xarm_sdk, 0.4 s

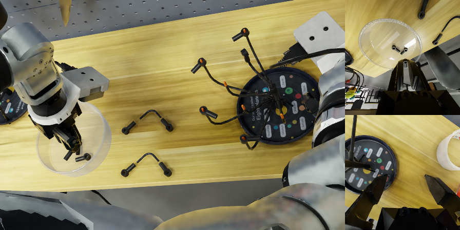R 332 -162 16, 42 24 -87, 59 -80 7, 82. L 215 218 54, -24 15 -96, -54 -84 0, 10. Camera -15 -215 697, 37 37 -85, 15 -93 -33
right.set_servo_cartesian([332.3, -161.9, 16.3, 175.7, -28.9, 38.6])
right.set_gripper_position(849)
left.set_servo_cartesian([215.5, 217.9, 53.9, 179.9, 16.2, -32.8])
left.set_gripper_position(100)

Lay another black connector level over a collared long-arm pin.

right.set_servo_cartesian([330.0, -163.6, 14.4, 175.6, -27.9, 38.1])
right.set_gripper_position(850)
left.set_servo_cartesian([218.4, 214.9, 56.6, 179.2, 15.5, -32.6])
left.set_gripper_position(33)
